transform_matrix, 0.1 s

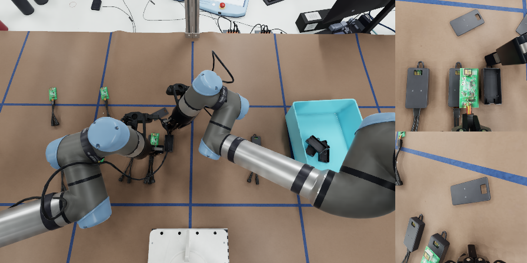R 481 81 16, -18 47 -86, 31 -81 -50, 1. L 381 134 54, 10 -14 -99, -3 -99 14, 12. Camera 193 -21 796, 34 -1 -94, -1 -100 1
right matrix: 0.935 0.310 -0.175 0.481 0.356 -0.807 0.472 0.081 0.005 -0.503 -0.864 0.016; gripper: 0.001
left matrix: 0.995 -0.030 0.098 0.381 -0.016 -0.990 -0.140 0.134 0.101 0.138 -0.985 0.054; gripper: 0.012

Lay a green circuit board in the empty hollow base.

right matrix: 0.935 0.309 -0.175 0.480 0.355 -0.809 0.469 0.081 0.004 -0.501 -0.866 0.014; gripper: 0.000
left matrix: 0.994 -0.038 0.100 0.380 -0.023 -0.990 -0.142 0.131 0.104 0.139 -0.985 0.053; gripper: 0.000
